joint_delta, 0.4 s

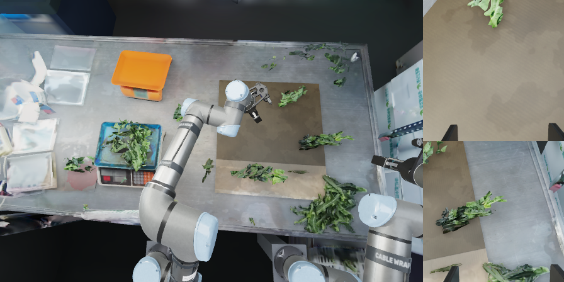R joints -104 -74 -103 -72 90 0, 420 -549 386, 36 -9 -93, -25 -97 0, 87. L joints -108 -128 -67 -61 76 40, 696 -136 171, 14 -31 -94, -87 -48 3, 87. Camera 298 6 1137, 25 6 -97, 1 -100 -5

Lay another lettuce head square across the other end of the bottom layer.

R500500500500500500501 L378412579547460529501
